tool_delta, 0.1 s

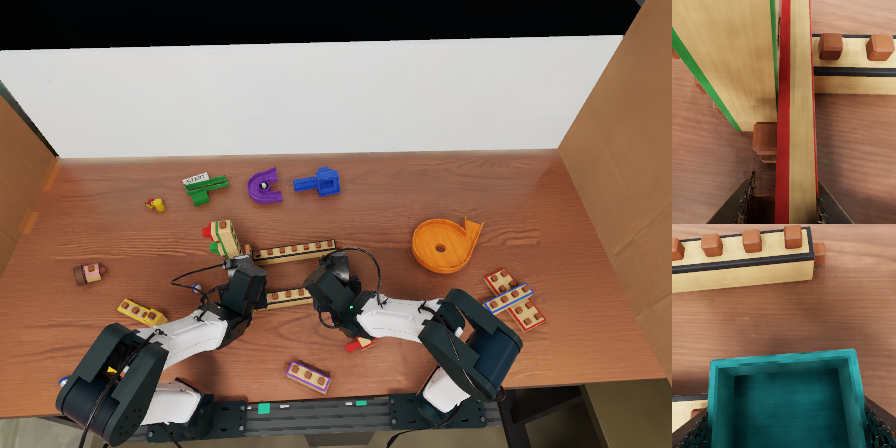R -5 896 434, -12 70 70, 99 1 16, 63. L -217 913 437, -11 69 72, 99 -1 16, 27. Camera 964, 0 83 56, 100 0 0

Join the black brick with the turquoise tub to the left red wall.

R511467495514502505459 L510519498490503495473
